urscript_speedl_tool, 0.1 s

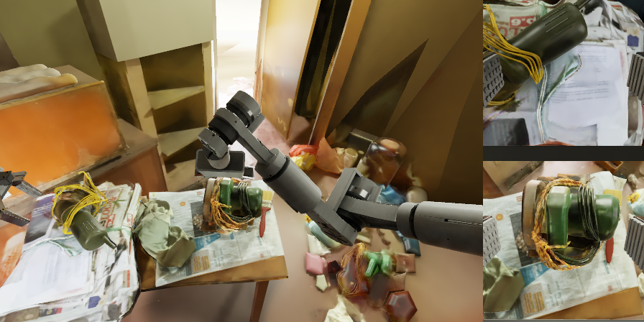R -28 448 470, 2 79 62, 100 0 -3, 81. L -511 484 368, 39 92 11, 29 0 -96, 81. Base. Camera 784, 2 64 77, 100 -3 0

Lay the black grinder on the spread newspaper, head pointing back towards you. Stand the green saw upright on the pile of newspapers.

speedl(in_tool([0.000, 0.000, 0.000, 0.00, 0.00, 0.00]), a=5) # right
rq_move(0) # right
speedl(in_tool([0.000, 0.000, 0.000, 0.00, 0.00, 0.00]), a=5) # left
rq_move(0) # left
set_base([0.049, 0.001, -0.02])
